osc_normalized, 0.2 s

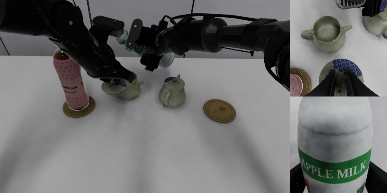R 581 -8 130, 75 32 -58, 66 -28 70, 67. L 420 78 139, 45 -27 -85, -51 -86 0, 13. Camera 27 4 442, 73 -1 -68, 0 -100 2

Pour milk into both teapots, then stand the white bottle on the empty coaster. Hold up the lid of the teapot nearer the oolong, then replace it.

[0.024, -0.010, -0.001, -0.174, -0.075, 0.129, 0.29, 0.000, 0.000, 0.000, 0.000, 0.000, 0.000, 1.00]
